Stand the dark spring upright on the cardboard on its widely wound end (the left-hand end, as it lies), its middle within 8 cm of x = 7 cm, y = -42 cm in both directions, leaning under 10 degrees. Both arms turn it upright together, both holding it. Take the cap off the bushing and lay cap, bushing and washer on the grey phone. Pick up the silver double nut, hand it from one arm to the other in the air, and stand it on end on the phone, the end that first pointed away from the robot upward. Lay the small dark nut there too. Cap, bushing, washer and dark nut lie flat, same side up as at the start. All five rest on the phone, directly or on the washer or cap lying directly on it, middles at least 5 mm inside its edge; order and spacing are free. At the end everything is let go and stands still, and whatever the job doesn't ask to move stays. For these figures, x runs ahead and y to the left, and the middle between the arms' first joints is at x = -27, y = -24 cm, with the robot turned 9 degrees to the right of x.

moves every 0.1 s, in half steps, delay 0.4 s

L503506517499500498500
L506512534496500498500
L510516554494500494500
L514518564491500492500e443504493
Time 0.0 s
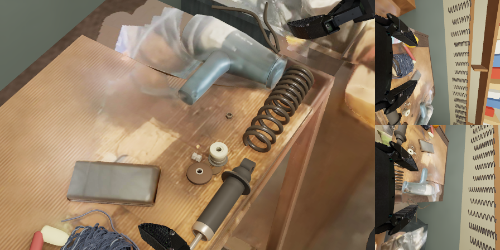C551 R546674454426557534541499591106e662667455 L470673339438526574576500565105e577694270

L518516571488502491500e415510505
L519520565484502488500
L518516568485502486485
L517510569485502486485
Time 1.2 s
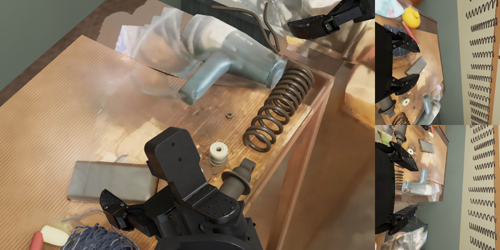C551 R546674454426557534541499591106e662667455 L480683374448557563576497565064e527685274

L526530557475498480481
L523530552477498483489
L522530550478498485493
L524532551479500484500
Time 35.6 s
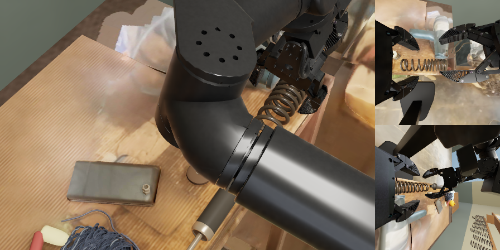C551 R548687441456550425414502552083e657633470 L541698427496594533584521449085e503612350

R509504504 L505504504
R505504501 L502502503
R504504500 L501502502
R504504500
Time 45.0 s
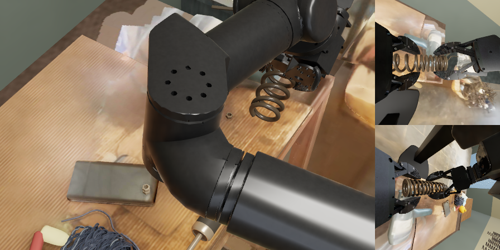C551 R548687448469575441407491536060e652633472 L542693437491578562590532472060e497625342

R489480497536484498490 L499496505536484495490
R490484494536484498490 L498498504536484495490
R491484492537484497490 L498498501536484495490
R493488488536484495490 L501500497536484495490e514590464
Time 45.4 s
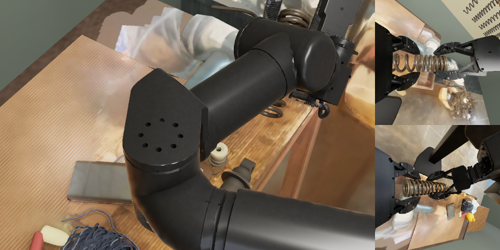C551 R546683449476588459404485523060e646634474 L541691440485561578593535491060e494638334

R494492485535484496490 L500502496536482495490e521590467
R496494481535482496490 L502504492536482495490
R498494480535484496490 L502504492536484495490
R499498478535484496490 L503506489535484496490
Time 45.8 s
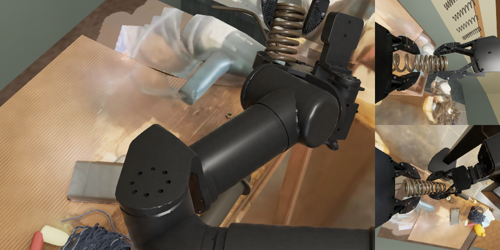C551 R543679448481596482402482507060e637634476 L540690441477539589594533510060e495652328

R498500476534484494490 L504506486535484496490
R499504475534484494490e445464501 L505508485534484494490e547580473
R502506476531486494490e452454500 L505510485532486495490e551578473
R507504484523490496490 L507506489523490496490
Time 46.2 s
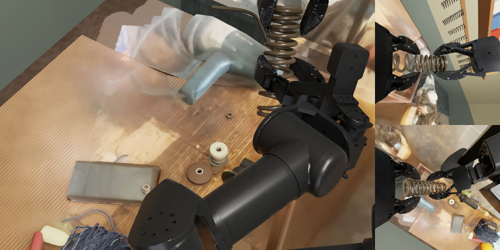C551 R542678445483599502402483494060e628633476 L540690441468519593593527526060e500666323

R506504487519492496490 L508504491519490496490
R505504485519492496490 L507504489521490497490
R506506483519492496490e461454492 L506506487521490497490e544546484
R506504490514494496490e475454493 L506504490513494499490e537538481
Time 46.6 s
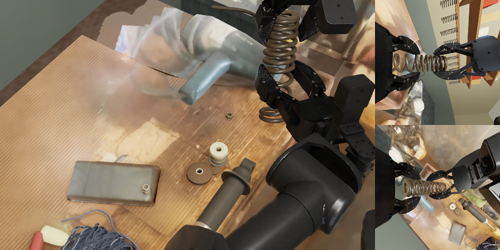C551 R541678441484596522403489481060e617628476 L540691439459499591590517540060e508679319

R508504493512496497490 L507502492512496497490
R507502492514496496490 L507500492513494499490
R508506491513494495490e471460489 L508504491514494496490
R508504491511494496490 L508502491512494497490e538530485
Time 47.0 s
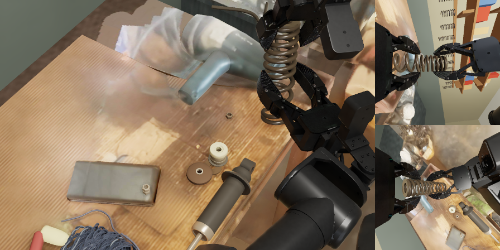C551 R541679438484593532404492475060e611622475 L540692438454489588588511547060e514685318

R509504495510498497490 L508502491509496499490e536528482
R509504495507498496490 L508502491508498498490
R509504495507498496490e482456485 L509502492509498499490
R509504495510498497490e479444480 L509502492509496499490
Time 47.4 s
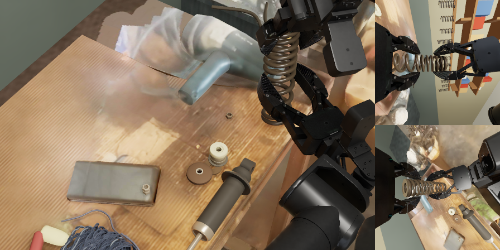C551 R541679436483591538405494471060e606617473 L540692437451483585586507551060e518689317

R510502497512498497490 L509500492509496499490e536522491
R510504497510498497490 L509502492508498498490e538524485
R511508498505498497490 L509506492506498499490
R509508499e491462484 L510506494
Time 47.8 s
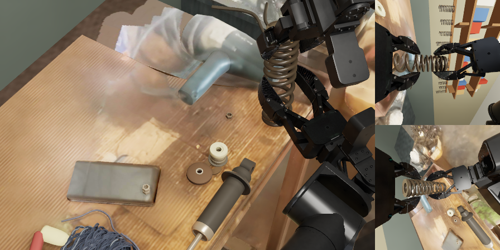C551 R541679435483589543405496469060e602611471 L540693436449478583585504553060e523692315

R509510499502500496490e490454478 L508506493504498500490
R508502502505500497490 L509500495e521512493
R509506504 L510504497e524512489
R509510504 L509508495
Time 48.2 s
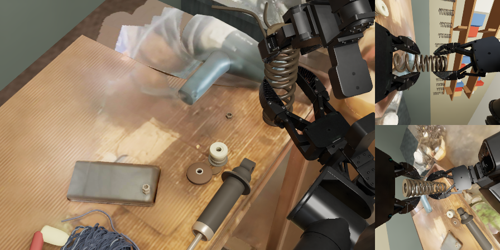C551 R541681434482587545406498467060e599606468 L540694436448476582584502554060e528695314

R509510504e496474486 L509508495
R508508502e497472488 L510504494
R509504504 L511504496
R511506503 L511504496
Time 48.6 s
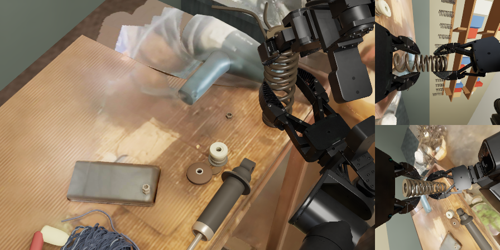C551 R541681434481586547406498466060e597601466 L540695436447474581583501555060e530697313

R511506503 L511504496
R511506503 L511504496
R509506504 L511504496
R509506504 L510502497
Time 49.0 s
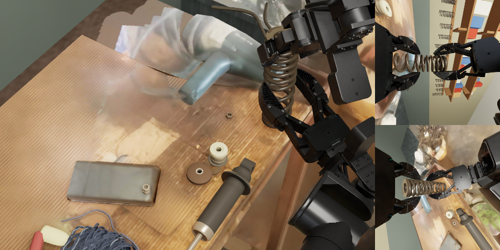C551 R541681433481586547406498466060e597598464 L540695436447474580583500555060e531697313

R509506504 L510502497
R509506504 L510502497
R509506504 L510502497
R509506504 L510502497
R509506504 L510502497
R509506504 L510502497
R506504503 L505502497
R504502502 L503502498
R504502502500502496529 L503502498
R505502501501502497529e499490494 L505502497
R505502501501502497525e499490494 L505504497
R503498501502500499512 L506504499
L506502499
L504502500
L503502501
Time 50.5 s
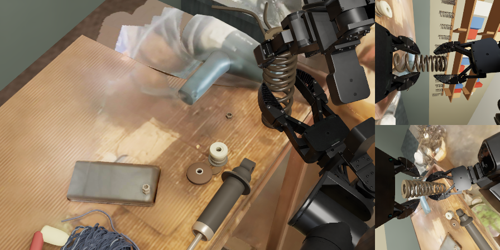C551 R542682433483587547406500467084e596598464 L540695435446474580583500556060e530697313

hold
R503488501
R500476500
R496468500
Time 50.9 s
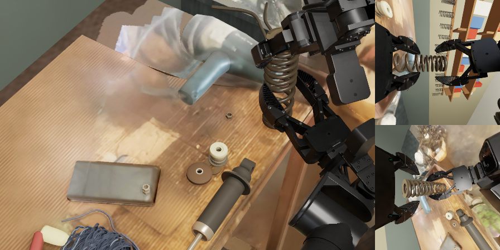C551 R542682434483587547406500467087e596597463 L540695435447474580583500555060e530697313

R496468500e521468493 Le511506491
R496478500e515468489 Le511506491
R491476501
R496478500
R497478499
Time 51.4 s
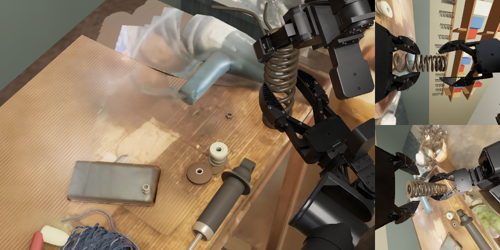C551 R543678434485587547406501467087e598595463 L541695435447474581584501555060e531697313

R496480500e517478493
R496480500e515474489
R494478501
R496484500
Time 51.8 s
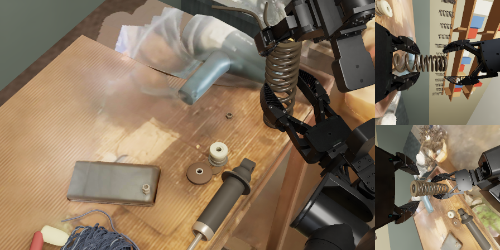C551 R542674434484587548406501467087e601590462 L541695435447474581584500555060e532697312

R497486499
R497486499
R497486499e514482492
R497486499e513480490
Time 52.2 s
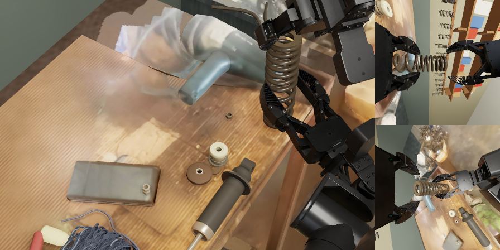C551 R542671434484587548406501467087e603587461 L541695435447474581584500555060e532698312

R495486503
R497490502
R498494501
R498492501
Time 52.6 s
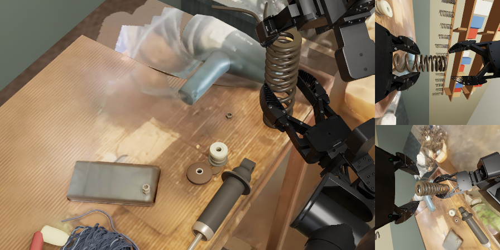C551 R542668433484587547406500467087e604586460 L541695435447474581584500555060e532698312

R497490499
R497488499e512484493
R497488499e513484490 Le509504495
R497486502 Le509504495
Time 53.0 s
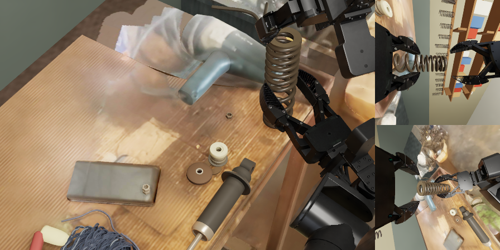C551 R542667434484587548406501467087e606584459 L541695435447474581584500555060e532698312

R498490501
R498490501
R497492499
R497496499
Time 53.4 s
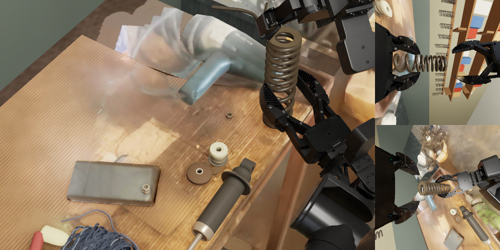C551 R542665434484587547406500467087e607582458 L540695435447474581584500555060e532698312

hold
hold
hold
L502500499500500500529
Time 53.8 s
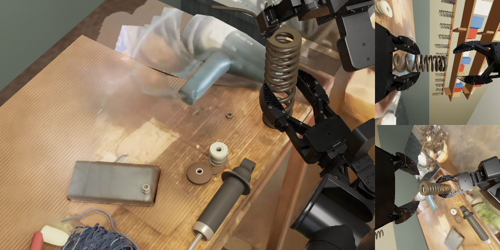C551 R542665434484587548406501467087e607582458 L540695435447474581584500555060e533698311

L502500499500500500529
L503500501500500500525
L503500501500500500511
hold
hold
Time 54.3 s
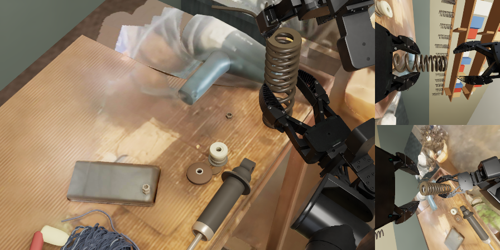C551 R542664434484587547406500467087e608582458 L540695435447474581583500555081e533698311

hold
hold
L507502484497504499500
L516502468493506500500
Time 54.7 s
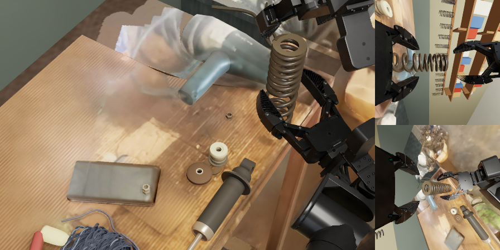C551 R542664434484587547406500467087e608582458 L541695435447474581583500555087e533698310

L525504451486512499500
L532502443482516497500
L508502442477520497485
L486502448477522497485
L452500465477520500473e446446422
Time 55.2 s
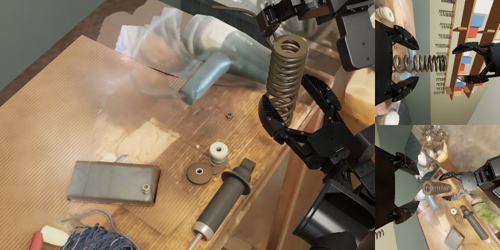C551 R542664434484587547406500467087e608582458 L543695430450478584586503552087e529696304

L442502483477520500480e449442435
L429496488477520500473
L428496491476520502481
L430498503476520502473
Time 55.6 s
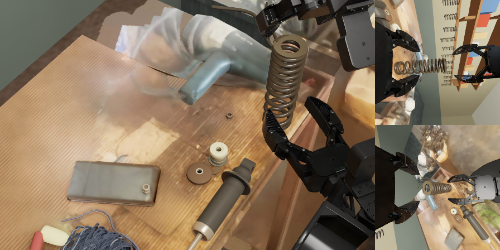C551 R542664434484587547406500467087e608582458 L540698420465497594593509535066e519686288

L436504516475522501481
L450510538475522501485
L464514553474522503493
L477518560476522502500e473490557
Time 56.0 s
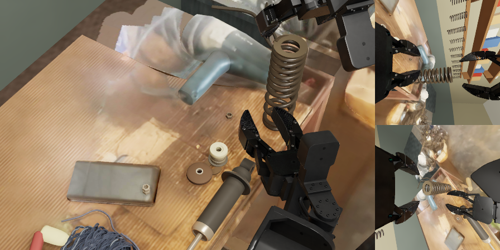C551 R542664434484587547406500467087e608582458 L528701419480516597598513518036e509675282

L478514554478520501500e477494557
L484508537486512499500
L486504529484514500500
L492516523477518500500
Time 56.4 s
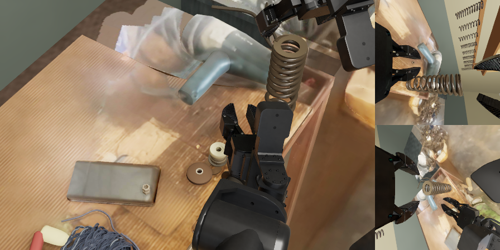C551 R542664434484587547406500467087e608582458 L523705427495533594599515500026e503669286

L486500520487512501500
L491498512487512501500
L497510506477518500500
L494504510475522501500
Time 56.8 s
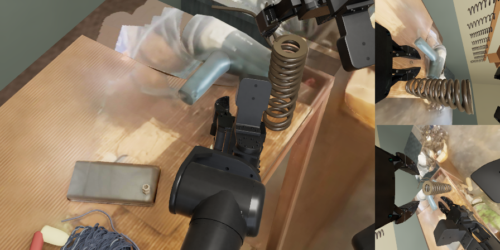C551 R542664434484587547406500467087e608582458 L522709433507547588598512486026e498666296

L491502508477520500500
L493506504477518500500
L497508502478518501500
L497508502479518500500
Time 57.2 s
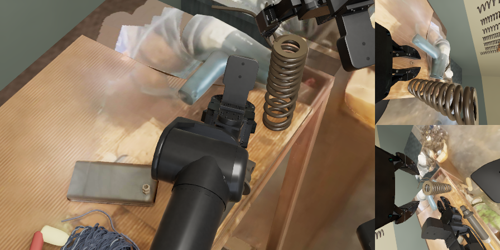C551 R542664434484587547406500467087e608582458 L522711434519560578595508471026e495660305

L494508501479516500500
L492510502487510501500
L495508503496504500500
L497508499e503508501
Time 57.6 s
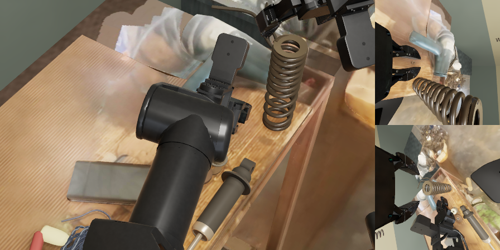C551 R542664434484587547406500467087e608582458 L522713434528570565591502459026e492655312

hold
hold
hold
hold
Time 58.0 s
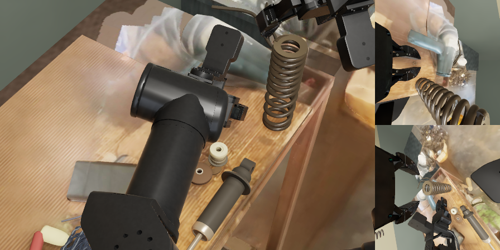C551 R542664434484587547406500467087e608582458 L521715434530574560589500455026e492652317

L501502502
L502506503
L502508503
L504510502
L501512502
L500512500
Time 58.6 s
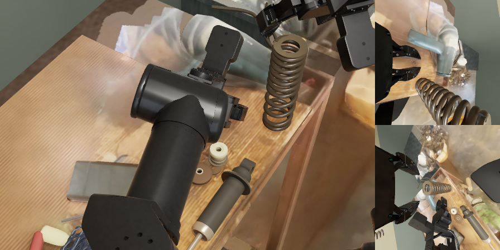C551 R542664434484587547406500467087e608582458 L521715435530574560589500455026e492653317

L500512500
L502512499
L502508499500500500482
L502504499500500500482
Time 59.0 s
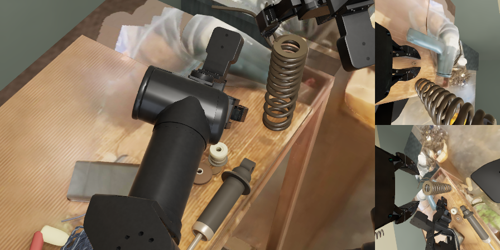C551 R542664434484587547406500467087e608582458 L521717435530574560589500455026e493654318

L500502500500500500487
hold
hold
hold
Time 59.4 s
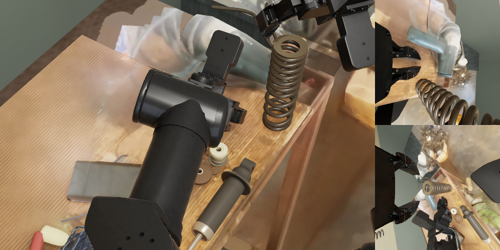C551 R542664434484587547406500467087e608582458 L521718435530574560589500455011e493655318

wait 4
L500484500500500500489
L500464500500500500489
L484448488501494502490
L466442480502488503490
L452460465501482502490
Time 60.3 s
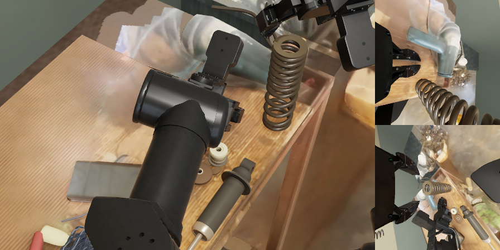C551 R542664434484587547406500467087e608582458 L521718435531574560589499455011e493654317

L449472463503478501490
L445484456500474500490
L449488455500474500490
L449488455502470499490e510522448
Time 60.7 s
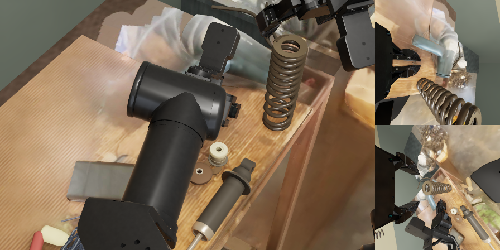C551 R542664434484587547406500467087e608582458 L516710431526574562592500462011e491652312

L448490454502468499490e512526449
L451492454502466499490
L447492456500466500490
L448496454500464500490
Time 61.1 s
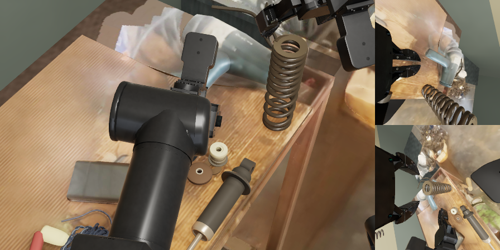C551 R542664434484587547406500467087e608582458 L504708421511574566599500484011e492653301

L446496455501464502490
L451498454502464499490
L449498455502462499490
L448500454500464500490e519516464
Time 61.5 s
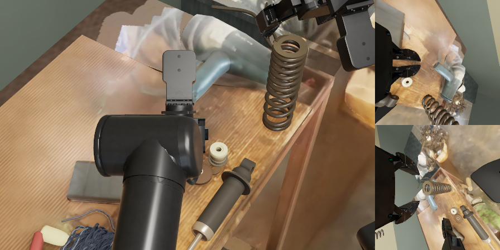C551 R542664434484587547406500467087e608582458 L493708411493575566599500510011e494656292

L449502455500464500490e519518468
L449504455502466499490
L455504459502470499490
L471502473500480500490
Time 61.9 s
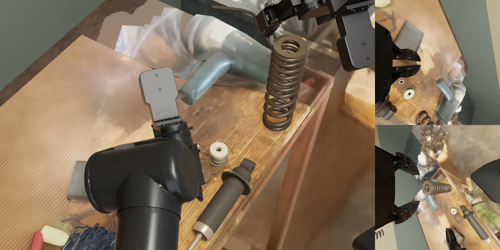C551 R542664434484587547406500467087e608582458 L482708402476575562593500536011e497657284

L478502482501480502490
L476504482503476501490
L488504486502484499490
L492502491500484500490
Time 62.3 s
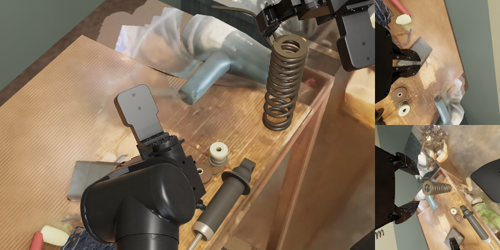C551 R542664434484587547406500467087e608582458 L475710395466575557586500552011e499659280

L492500493500478500490
L496504498502480499490
L497506499502482499490
L500506500502488499490
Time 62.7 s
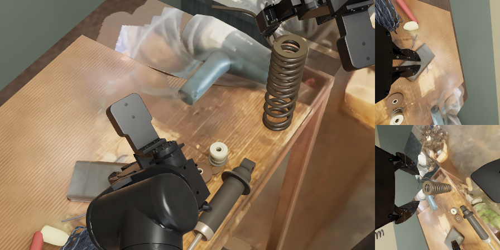C551 R542664434484587547406500467087e608582458 L470711392457574551577501564011e501661279

L504508502
L500510500
L501510502e508514502
L501510502e506514503
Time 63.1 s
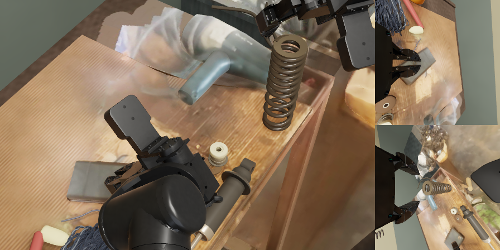C551 R542664434484587547406500467087e608582458 L470713391451574546568500573011e502664280

L500508500
L497502499500500500514
L498500501500500500512
L498500501500500500509
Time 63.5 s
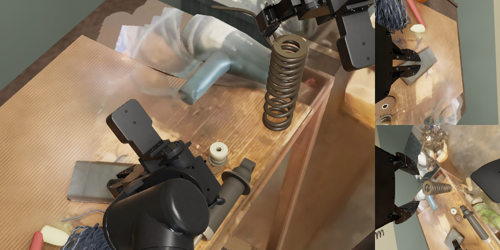C551 R542664434484587547406500467087e608582458 L470716391451575546568500573011e503666280

hold
hold
hold
hold
